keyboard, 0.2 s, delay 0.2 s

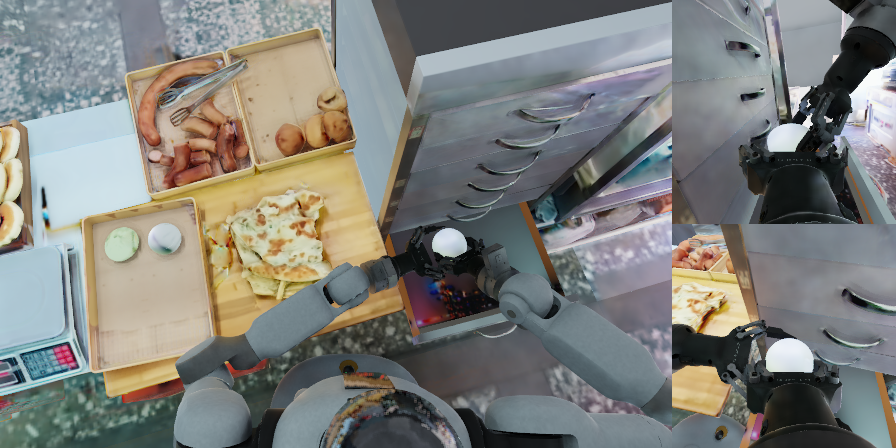R 278 1137 317, -29 76 59, 90 0 44, 78. L 288 1131 318, 89 21 41, 39 11 -91, 91. Camera 1241, 0 95 31, 100 0 0

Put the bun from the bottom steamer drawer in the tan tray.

R> x2 L> x8
